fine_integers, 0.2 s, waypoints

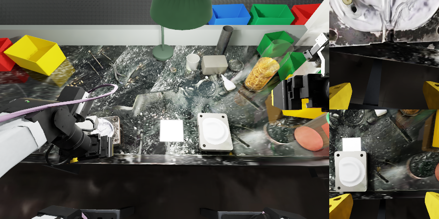R 272 -288 260, 43 0 -90, 0 -100 0, 75. L 185 232 80, -4 3 -100, 18 -98 -3, 76. Camera 70 8 559, 50 1 -87, 1 -100 -1
27205,-28791,25971,30608,23,7005,7473,18468,23186,8005,-30999,-2767,512,7585

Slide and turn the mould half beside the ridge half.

27213,-28760,25987,30605,-78,6905,7578,18820,22860,7992,-31199,-3339,79,7634
